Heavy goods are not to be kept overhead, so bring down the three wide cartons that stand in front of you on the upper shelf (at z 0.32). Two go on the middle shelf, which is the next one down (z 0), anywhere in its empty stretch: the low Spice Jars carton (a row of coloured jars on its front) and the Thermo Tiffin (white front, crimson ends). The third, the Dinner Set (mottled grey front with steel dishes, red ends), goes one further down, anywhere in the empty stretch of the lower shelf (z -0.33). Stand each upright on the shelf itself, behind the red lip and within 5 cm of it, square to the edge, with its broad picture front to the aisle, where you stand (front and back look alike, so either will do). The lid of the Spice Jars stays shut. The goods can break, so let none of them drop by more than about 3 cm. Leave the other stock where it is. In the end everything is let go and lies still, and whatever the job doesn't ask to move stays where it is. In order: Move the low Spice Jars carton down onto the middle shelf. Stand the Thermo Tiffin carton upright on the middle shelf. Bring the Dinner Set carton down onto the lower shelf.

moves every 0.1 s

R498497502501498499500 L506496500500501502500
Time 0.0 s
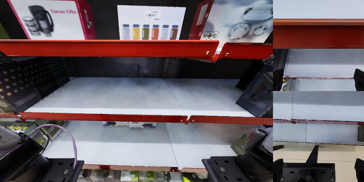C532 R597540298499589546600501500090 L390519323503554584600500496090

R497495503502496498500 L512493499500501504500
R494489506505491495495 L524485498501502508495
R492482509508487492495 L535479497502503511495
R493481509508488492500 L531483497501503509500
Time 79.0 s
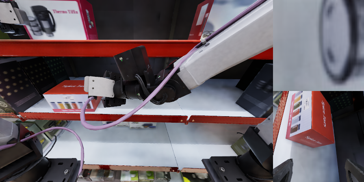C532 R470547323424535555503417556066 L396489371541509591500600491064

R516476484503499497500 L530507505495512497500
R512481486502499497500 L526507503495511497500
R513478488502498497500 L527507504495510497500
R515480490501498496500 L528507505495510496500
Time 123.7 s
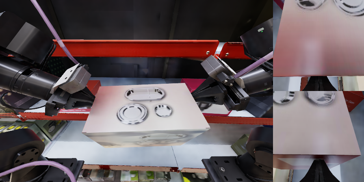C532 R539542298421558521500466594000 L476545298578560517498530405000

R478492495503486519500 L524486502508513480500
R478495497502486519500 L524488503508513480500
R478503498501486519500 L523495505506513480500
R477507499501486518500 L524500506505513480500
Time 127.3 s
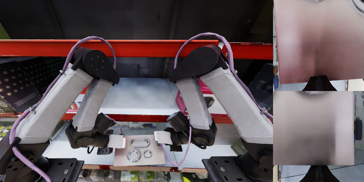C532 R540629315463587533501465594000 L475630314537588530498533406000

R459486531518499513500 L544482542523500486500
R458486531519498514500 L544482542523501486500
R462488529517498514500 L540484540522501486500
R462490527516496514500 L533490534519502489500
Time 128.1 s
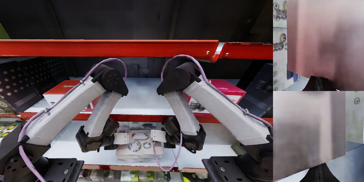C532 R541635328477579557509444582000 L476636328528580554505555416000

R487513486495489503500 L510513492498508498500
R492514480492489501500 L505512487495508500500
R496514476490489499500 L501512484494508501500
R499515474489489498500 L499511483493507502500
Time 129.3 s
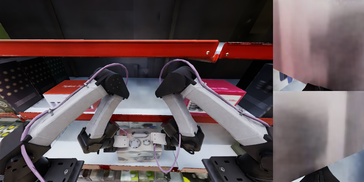C532 R542640326477582552504448585000 L475641326526583549501551414000

R509505486495496496500 L490503493498502504500
R509505487495496497500 L491503493499501504500
R509505488496497497500 L491502493499501504500
R509504488496497497500 L491502494499501504500
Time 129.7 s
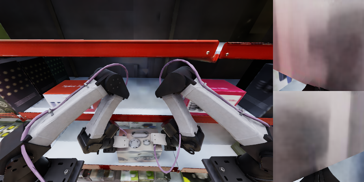C532 R542640325477583551503449586000 L474641325525584549500550414000

R509504489496497497500 L492502495499501503500
R508503492497498497500 L494502496
R505502496 L496501498
R503501498 L498499501
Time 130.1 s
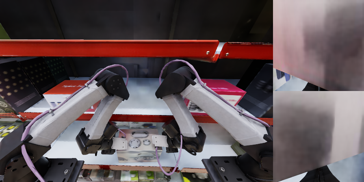C532 R544641323477585547499451587000 L472642324524585547497549413000

R503501499 L500498502
R502500500 L501498503
L502498502
L502498502
L502498502
L502498502
L502499502
L502499502
L502498502
R500496497499501500500 L501495498499500500500
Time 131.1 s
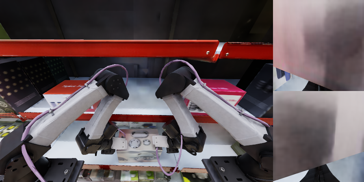C532 R544641322478586547499452588000 L472642324524585547497549413000

R500492493497501500500 L500492494497499500500
R501482486494501499500 L500482485493499501500
R498472483491502501500 L500476478489499501500
R494464479487501503500 L500470472485499499500
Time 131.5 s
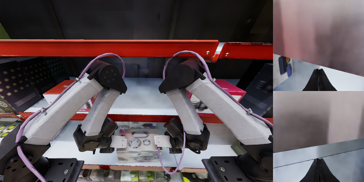C532 R546635318480589542499457590000 L472635322524586544498546411000

R494463474483500504500 L499469467480500498500
R495463468478499506500 L498468463476501496500
R497463464475498507500 L499467460473502494500
R498459463474498509500 L498464459471503493500
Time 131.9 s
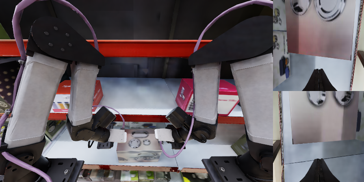C532 R543620313471591529500470595000 L475620316532589532500534406000

R500455463473498509500 L497461456471504492500
R500448464476497510514 L496453456473505493514
R501442464479496509507 L495448455476505493507
R502438467485495508516 L492444458482506495516
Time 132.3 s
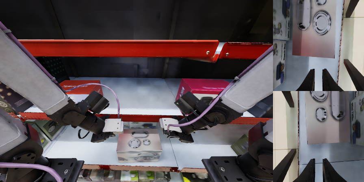C532 R541601308457589517503482598010 L476601311546587520502522402010

R503436472491495506509 L492442464487505496509
R504435477497496505527 L491441469493505497527
R505434480500496504520 L491440473497504498520
R506436485505497503537 L491442478501504500536
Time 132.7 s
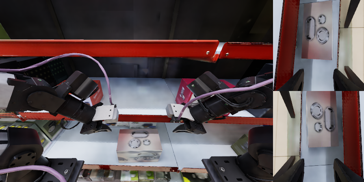C532 R541579305448583520503478598043 L476579308555581523502526403043

R505436489509497502526 L492442483505504501526
R504449492509497501526 L493455487506503502526
R504460496509498499513 L493467491506502503513
R504477499505500499507 L493484493502501504506
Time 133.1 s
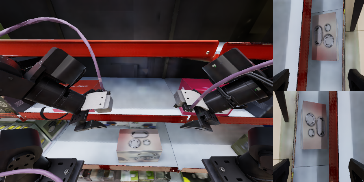C532 R541564303445579527501469595074 L476564306557577528500534406074

R502487499503500498500 L495491496501500503500
R500489501 L497493498
R498487502504500502500 L499492499
R496486503504500503500 L501492499
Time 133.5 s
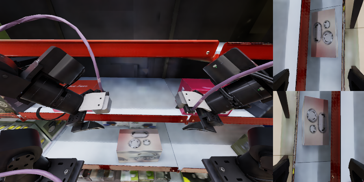C532 R543565302448581526500469595075 L474564305555579528500534406075

R495485504504499503500 L501492499
R495487503503499503500 L502492500
R496490503502500502500 L501494500
R498496501 L501497500
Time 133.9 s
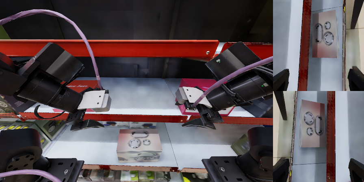C532 R542561303446579529500466594075 L474562305556578529499535406075

hold
hold
hold
hold
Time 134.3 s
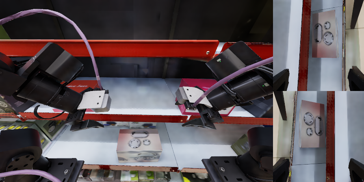C532 R542561303446579529500466594075 L474562305556578529499535406075

hold
hold
hold
hold
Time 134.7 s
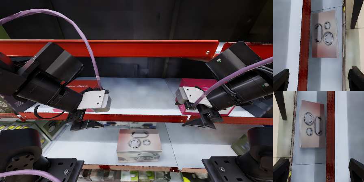C532 R542561303446579529500466594075 L474562305556578529499535406075

hold
hold
hold
hold
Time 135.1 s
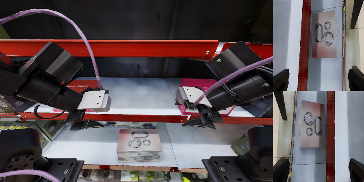C532 R542561303446579529501466594075 L474562305556578529499535406075

done
